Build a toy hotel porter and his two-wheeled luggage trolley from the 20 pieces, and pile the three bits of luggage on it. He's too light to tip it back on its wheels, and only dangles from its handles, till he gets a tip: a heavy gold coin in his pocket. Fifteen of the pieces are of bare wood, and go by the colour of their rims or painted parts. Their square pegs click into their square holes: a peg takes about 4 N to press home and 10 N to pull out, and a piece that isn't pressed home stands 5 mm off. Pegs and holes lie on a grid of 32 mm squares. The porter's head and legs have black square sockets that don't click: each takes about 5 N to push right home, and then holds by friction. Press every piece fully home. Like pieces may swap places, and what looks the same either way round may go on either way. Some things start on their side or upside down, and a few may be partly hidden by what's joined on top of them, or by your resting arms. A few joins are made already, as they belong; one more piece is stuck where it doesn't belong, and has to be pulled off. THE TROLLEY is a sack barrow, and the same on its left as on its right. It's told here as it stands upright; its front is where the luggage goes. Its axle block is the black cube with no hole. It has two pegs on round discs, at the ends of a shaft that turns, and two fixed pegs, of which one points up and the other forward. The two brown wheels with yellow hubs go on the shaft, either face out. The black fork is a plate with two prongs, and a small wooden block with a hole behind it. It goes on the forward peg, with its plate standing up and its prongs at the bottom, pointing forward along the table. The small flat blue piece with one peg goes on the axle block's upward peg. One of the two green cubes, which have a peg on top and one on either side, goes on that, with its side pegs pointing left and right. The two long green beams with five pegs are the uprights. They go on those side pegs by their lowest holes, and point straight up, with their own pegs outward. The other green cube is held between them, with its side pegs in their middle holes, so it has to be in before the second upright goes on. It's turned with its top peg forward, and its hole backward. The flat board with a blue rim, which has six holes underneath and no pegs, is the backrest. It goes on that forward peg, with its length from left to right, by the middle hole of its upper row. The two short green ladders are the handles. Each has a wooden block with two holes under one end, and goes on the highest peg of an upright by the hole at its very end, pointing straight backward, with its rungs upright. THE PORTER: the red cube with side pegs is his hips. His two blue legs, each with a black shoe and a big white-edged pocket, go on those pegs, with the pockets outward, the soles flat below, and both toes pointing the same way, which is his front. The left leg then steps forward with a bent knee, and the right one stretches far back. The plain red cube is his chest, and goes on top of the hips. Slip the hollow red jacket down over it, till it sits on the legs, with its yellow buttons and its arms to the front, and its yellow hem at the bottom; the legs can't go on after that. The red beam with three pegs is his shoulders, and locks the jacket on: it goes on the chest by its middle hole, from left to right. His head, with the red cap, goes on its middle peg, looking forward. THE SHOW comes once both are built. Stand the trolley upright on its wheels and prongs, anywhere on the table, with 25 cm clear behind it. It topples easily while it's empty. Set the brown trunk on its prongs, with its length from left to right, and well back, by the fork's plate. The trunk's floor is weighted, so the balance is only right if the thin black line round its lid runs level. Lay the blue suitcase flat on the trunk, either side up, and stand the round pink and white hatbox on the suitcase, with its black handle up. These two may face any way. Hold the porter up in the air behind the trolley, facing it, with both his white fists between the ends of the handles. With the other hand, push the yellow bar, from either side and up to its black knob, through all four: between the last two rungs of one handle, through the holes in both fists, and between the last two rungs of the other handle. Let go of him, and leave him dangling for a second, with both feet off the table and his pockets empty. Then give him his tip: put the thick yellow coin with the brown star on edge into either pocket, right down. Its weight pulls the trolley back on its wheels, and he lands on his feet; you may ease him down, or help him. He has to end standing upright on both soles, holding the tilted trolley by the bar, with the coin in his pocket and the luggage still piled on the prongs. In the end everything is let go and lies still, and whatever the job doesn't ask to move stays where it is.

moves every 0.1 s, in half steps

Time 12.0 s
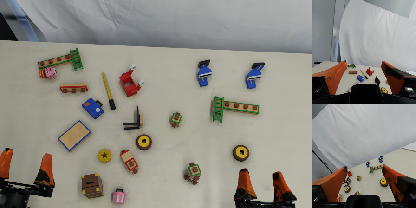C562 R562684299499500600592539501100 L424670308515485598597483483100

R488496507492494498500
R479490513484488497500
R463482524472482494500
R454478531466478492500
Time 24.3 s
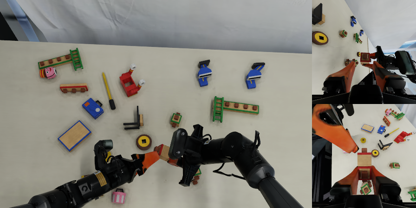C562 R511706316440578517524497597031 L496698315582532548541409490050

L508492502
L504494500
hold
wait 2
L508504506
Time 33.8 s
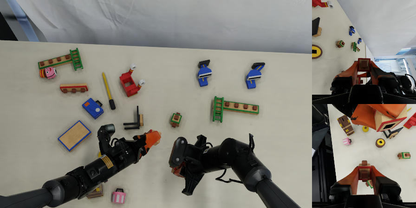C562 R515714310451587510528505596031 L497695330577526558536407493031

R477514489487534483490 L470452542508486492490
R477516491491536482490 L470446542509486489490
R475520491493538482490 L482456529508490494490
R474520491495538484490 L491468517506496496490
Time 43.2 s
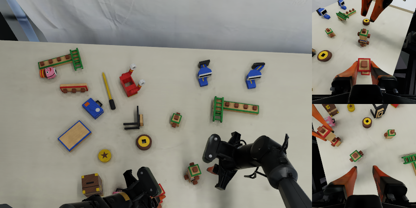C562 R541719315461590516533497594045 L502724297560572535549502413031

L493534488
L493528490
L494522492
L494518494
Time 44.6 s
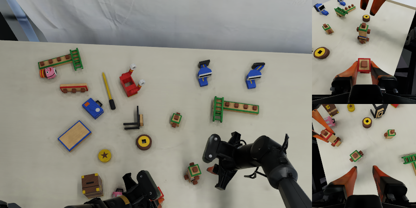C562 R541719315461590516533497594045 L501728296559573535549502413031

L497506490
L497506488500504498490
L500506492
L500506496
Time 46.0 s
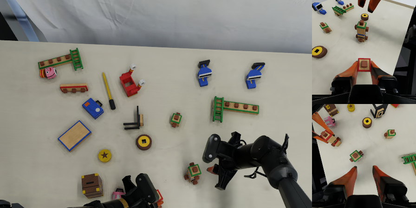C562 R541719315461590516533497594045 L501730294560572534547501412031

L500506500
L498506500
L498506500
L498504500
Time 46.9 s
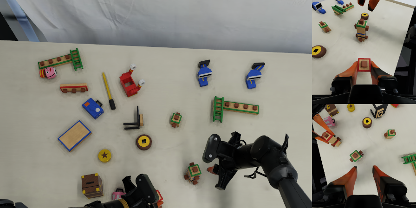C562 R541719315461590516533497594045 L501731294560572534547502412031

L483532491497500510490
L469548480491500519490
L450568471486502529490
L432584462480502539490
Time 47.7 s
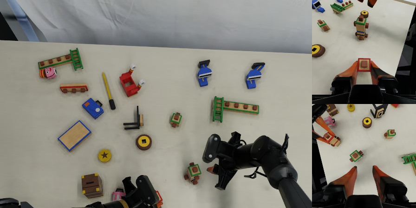C562 R541719315461590516533497594045 L500733294560573534547502412031

L434576463480500535490
L450558473485500527490
L467540480491500519490
L479526487495498510490
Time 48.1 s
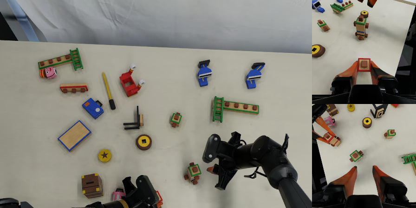C562 R541719315461590516533497594045 L500733294560573534547503412031

L494512494498500504490
L498506500500498500490
L504498504502498496490
L504498504
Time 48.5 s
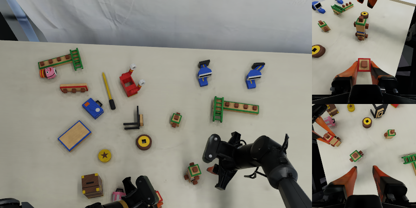C562 R541719315461590516533497594045 L501733294561572535547503412031

hold
hold
hold
R503498528500508498500 L500490500
R509496556502516498500 L498476502
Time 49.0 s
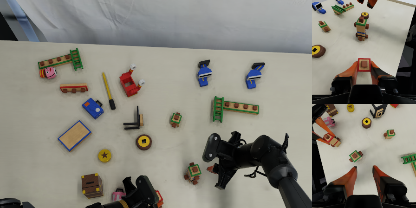C562 R542718317461590517535497594045 L501733294561572535547503412031

R512496581502524496500 L498466502
R517500591502528496500 L500456500
R517502591502528494500 L504454502
R515504591504528496522 L504464502
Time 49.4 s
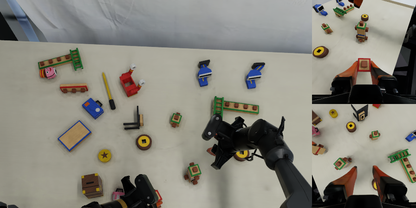C562 R543718331465591523548496587050 L500728294560572535547503412031

R515504591504528496522 L504476502
R515504593504530498512 L504484502
R512504565504520498500 L506484502
R510504566504520498500 L506484504
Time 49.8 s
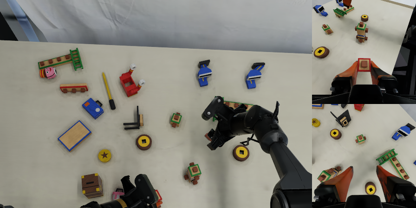C562 R545718343469591530561495579067 L500727294560572534547503412031

R508506576506522498500 L506484504
R511506592506528500500 L504488502
R510504566506520498500 L502492502
R510504566506520500500
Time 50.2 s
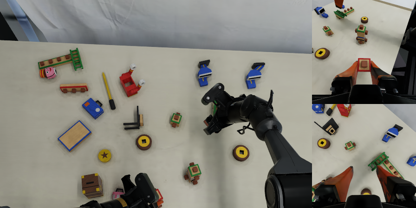C562 R546719354473590535571493570067 L501726294561572534547502412031

R508506574508522500500
R509508592508526502500
R509510598510530503500
R509510598510530505500
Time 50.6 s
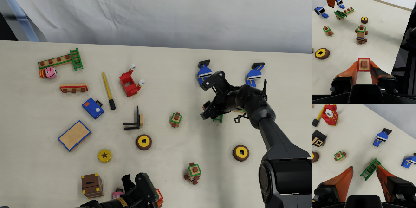C562 R547721367477588542580493559067 L501726294561572534547502412031

R507510594512528505500
R505512594512528505500
R505512594512530505500
R505512588512528507500
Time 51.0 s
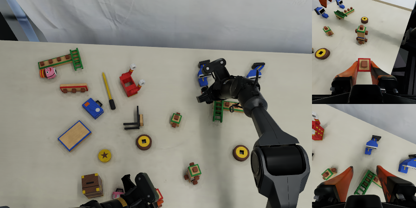C562 R547724381481585549589494544067 L501726294561572534547502412031

R504510578512524507500
R504508568512520505500
R501506558510516503500
R501504548510514503500
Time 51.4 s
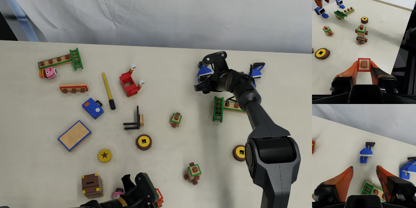C562 R548727391484582555594496533067 L501726294561572534547502412031

R500502538508510504500
R502504532508508502500
R501504528506504500500
R499506526506502498500
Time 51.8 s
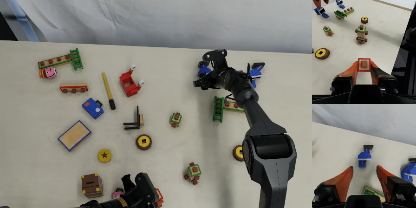C562 R548728394485581557596497529067 L501726294561572534547502412031

R499506524506502498500
R497508522
R499506520
R501500516
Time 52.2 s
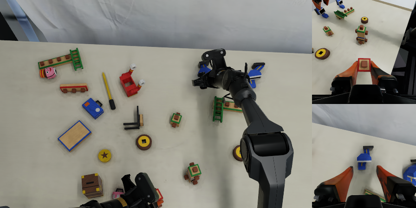C562 R547730396486581557596497528067 L501726294561572534547502412031

R501496514
R501494512
R501496510
R501496510
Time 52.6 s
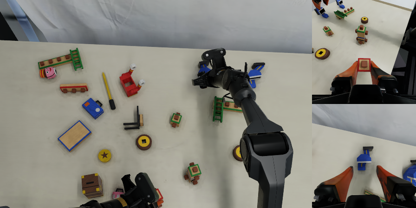C562 R547730397486580558596497528067 L501726294561572534547502412031

R501496510
R500498508
R500498504
hold
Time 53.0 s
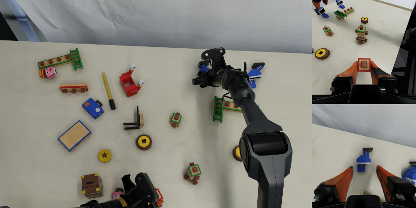C562 R547730398486580559596495528067 L501726294561572534547502412031

hold
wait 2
R496510506
R493520510500498500500
R493526516
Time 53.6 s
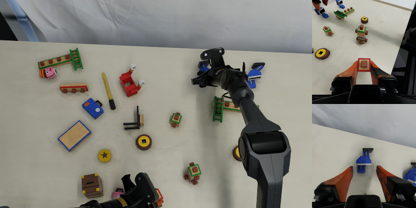C562 R547732399486580559596495528067 L501726294561572534547502412031

R493526516
R495522516
R495516514
R494508508
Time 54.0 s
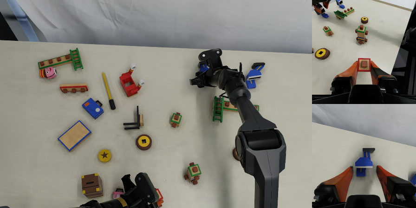C562 R546736401486580559596495529067 L501726294561572534547502412031

R496506508
R497508510
R497510512
R496508506
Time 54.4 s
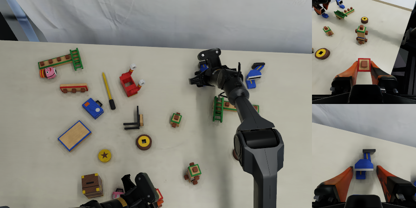C562 R546737403486580559596495529067 L501726294561572534547502412031

R496506504
R498504502
hold
hold
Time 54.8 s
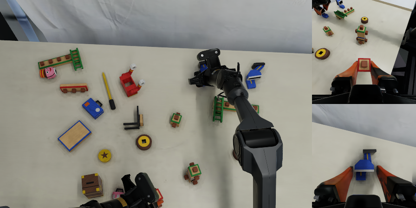C562 R545738403486580559596495529067 L501726294561572534547502412031

R500500500500500500460
R500500500500500500460
R500500500500500500460
R500500500500500500460
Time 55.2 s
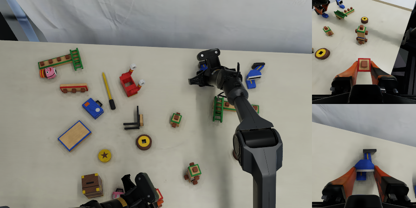C562 R545738403486580559596495529049 L501726294561572534547502412031

R500500500500500500460
R500500500500500500460
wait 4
R498480500 L511482485502510498490
R498460498 L522462471504520496490
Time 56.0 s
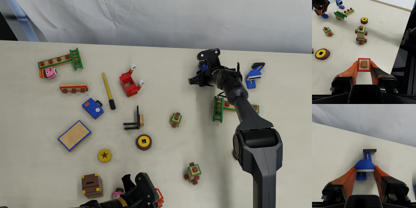C562 R545738403486580559596495529049 L501724293562571534546502411031

R469442476496498508490 L527442450508532496490
R440428455491498515490 L529434436512540497490
R425436442489496519490 L517450439512540503490
R420456434485498521490 L503470450513534509490
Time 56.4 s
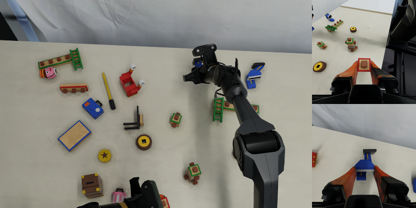C562 R537727399481580557595501530049 L505714285569568525528507404031

R426472430483498521490 L496482458513530511490
R447486445487498517490 L494490468509522510490
R449482445487498515490 L493494472511520511490
R447478439487500517490 L489496477513522513490
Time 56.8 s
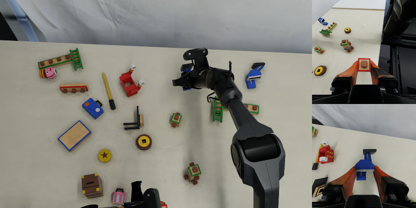C562 R528724390474581552594510531049 L504712281568571520516513402031

R440474431485500519490 L487498475517524515490
R451478443487500515490 L489500479515520511490
R449480441487498515490 L485504485515516513490
R448480433485498515490 L481508489515514515490
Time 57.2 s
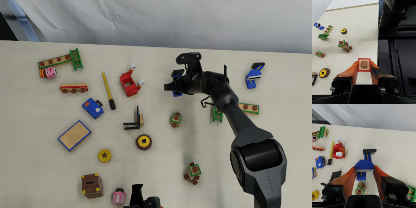C562 R519721382468582547593519531049 L502712278565574519504522402031

R446478423483498517490 L477512491517514519490
R457482438485498515490 L482510495515512515490
R457482436485498515490 L480510499515512515490
R454480428485498515490 L478510503517510517490
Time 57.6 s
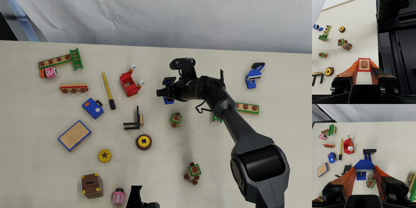C562 R512717373462582542591527530049 L499713278559577521496530405031

R449478417483498517490 L474512503519512519490
R460482434485498515490 L480510503517510515490
R460482430485496515490 L480508507519508515490
R460482424483496515490 L479510511521508517490
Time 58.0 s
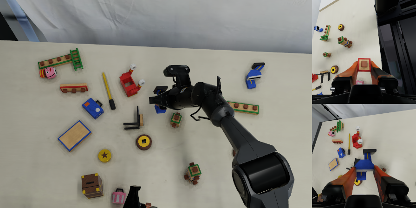C562 R505714363456582536589535529049 L496715279554580526488538408031

R457480414481498515490 L475510515523508519490
R464482430485498513490 L479508513519506515490
R464482426485498513490 L479506515519506515490
R466482420483496515490 L477506519521506515490
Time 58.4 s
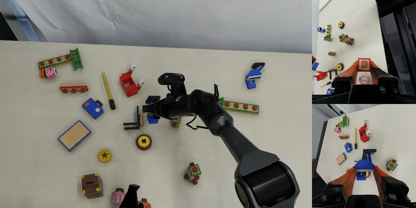C562 R499711353450581531586542528049 L493715281549581533481547414031

R463480410479496515490 L475508523525506519490
R470486425483496513490 L479508519519504515490
R472486423483498513490 L477510521521504515490
R471484415481496513490 L477510523523504517490
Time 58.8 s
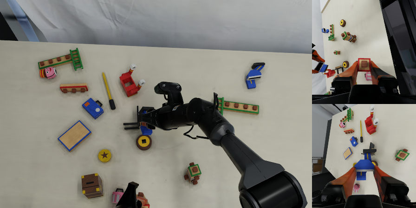C562 R495708342445580525583550525049 L491715285545580541476555420031

R469482406479496515490 L473512527525504519490
R476484423483496511490 L475514521521502517490
R478486421483496511490 L473518525523502521490
R477484413481496513490 L472520530527504523490
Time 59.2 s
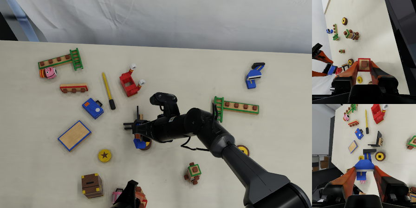C562 R491705331440578518580556523049 L489715288541577549470562428031

R479486415481496513490 L472520532527504523490
R478496427483498511490 L468520538533504526490
R477506437486498509490 L468518540538506528490
R484508455488498505490 L468518544544508532490
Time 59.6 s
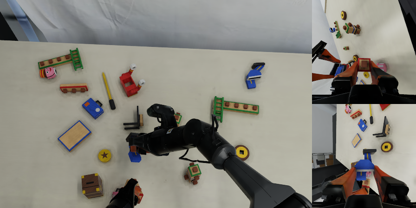C562 R487705321437577512577561520049 L485716293535572560460570440031

R493504474492498504490 L470518544546508532490
R497498488 L476508541542510528490
R502498492 L482500539535508524490
R502500492 L486498529527506519490
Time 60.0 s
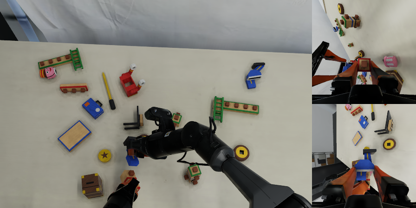C562 R486705319436576510576562519049 L483717299530563572449574457031

R504500492 L489496523517504515490
R504498492 L491494517511502511490
R502498496 L493492514507500510490
L495488514506498506490
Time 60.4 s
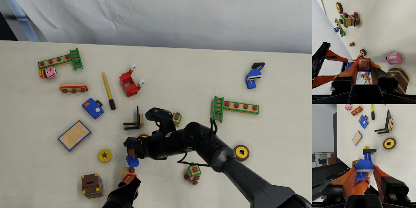C562 R486705319435576510576562519049 L483716301529561574444574461031

L497484514504498504490
L495482514
L495486512
L494492508
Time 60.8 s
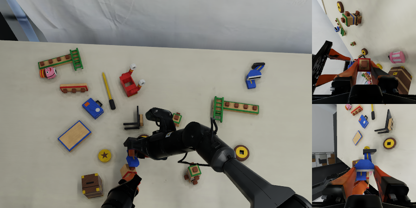C562 R486705318435576510576562519049 L483714302529561574444573462031

L494498506
L494498504
L494498504
L494498504
L494498504
L496498504
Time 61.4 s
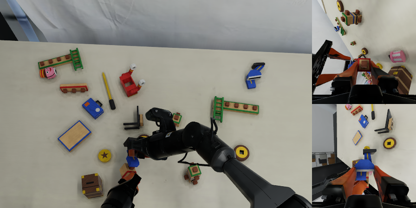C562 R486705318435576510576563519049 L483713302528560574444573462031

hold
hold
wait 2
L498494500
L494488500
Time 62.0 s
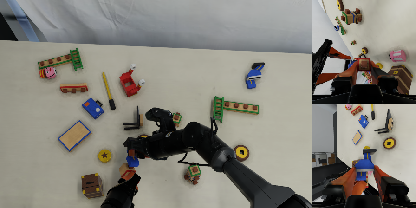C562 R486705318435576510576563519049 L482713303528560575444574462031

L494486502
L496488504
L500492502
L502496500
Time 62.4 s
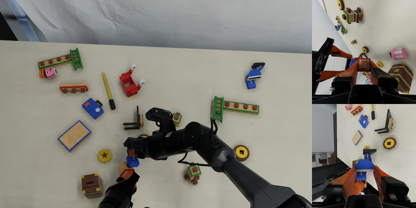C562 R486705318435576510576563519049 L482711303528560575444573462031

L502498500
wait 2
L502496500
L502496500
L502496500
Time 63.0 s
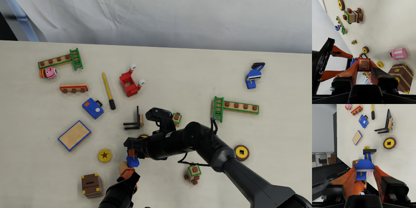C562 R486705318435576510576563519049 L482711303528560575444573462031

L500496502
L500496502
L502496502
L504496504
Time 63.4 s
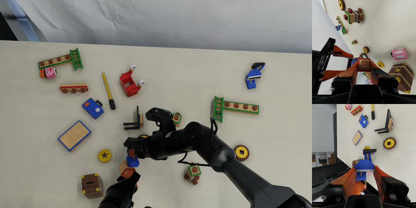C562 R486705318435576510576563519049 L482710303528560575444573462031

L504494504
L502496504
hold
hold
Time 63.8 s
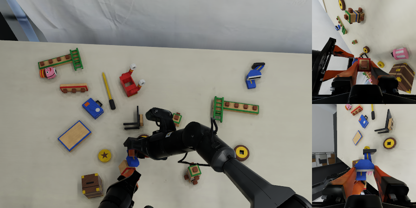C562 R486705318435576510576563519049 L482710304528560575443573462031

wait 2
R500502498 L504496502
L508496502502500498490
R501508488498498498490 L516484505506502496490
R501512478494494496490 L525474509508504496490
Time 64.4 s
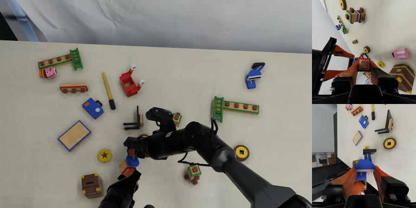C562 R486704319435575510576563519049 L483709304528560575445574461031

R498526456486488495490 L533460510512508493490
R497538438480484493490 L541448510514512491490
R497540438479484491490 L536452508514512493490
R495538442480484493490 L530460506512510495490
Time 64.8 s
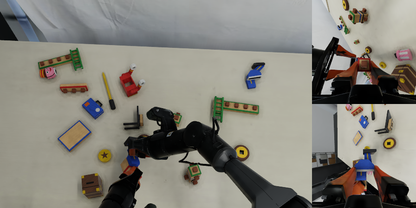C562 R487704318435575510575563518049 L484708304529559575446575462031

R495538442480484493490 L530460506512510493490
R495538442482484493490 L530460508512510493490
R495538442482484493490 L530460508512508493490
R498530458486488495490 L522470507508508496490
R498524470490492495490 L518478505506506498490
R499520478494494496490 L514484503506504500490
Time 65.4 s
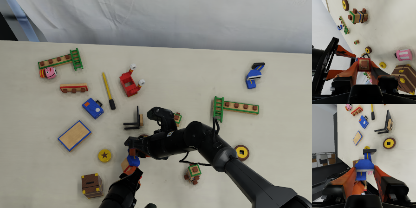C562 R487704319435575510575563518049 L484708305529559575445575462031

R499516484496496496490 L510488503506504500490
R499514488496498496490 L508492502504504500490
R500510494498498498490 L506494502
R500510496500500498490 L506496502504502500490
R500508498 L502500500502502502490
R500506500 L498504500500500502490
R500506502502500498490 L496508498
R500506502 L496508498
R498506502 L496508498
R498506500 L496508500
R500506500 L496508500
R500506500 L496508498
R500506500 L496508498
